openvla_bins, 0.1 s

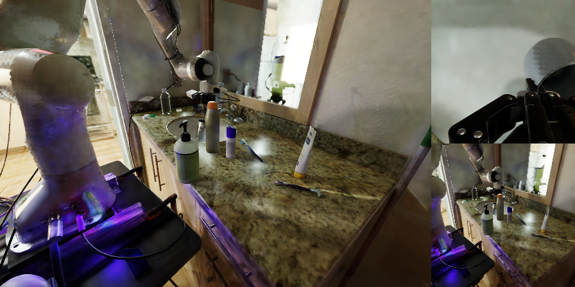R -46 -92 899, -7 93 36, -30 -36 88, 5. Camera 327, 2 -90 -44

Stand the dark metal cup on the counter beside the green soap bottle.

114 121 114 129 126 127 0
